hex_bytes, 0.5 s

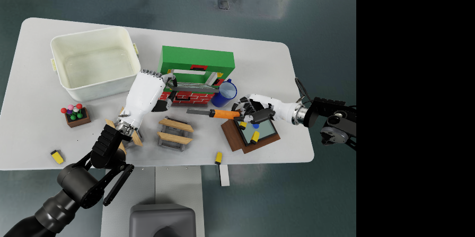R 277 547 204, -97 20 -16, -6 43 90, 18, tips -63 126 174, -72 166 192, -67 123 143, -86 121 132, -107 126 124. L 101 522 263, 89 31 33, -3 -69 73, 9, tips 31 120 190, 33 167 199, 40 128 150, 61 130 141, 82 136 135. Camera 748, 19 93 31, 98 -20 0

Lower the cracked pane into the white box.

8E392665784843F539FFF800800800800800800800800800800800800800800800800800800800800800FFF800800800800800800800800800800800800800800800
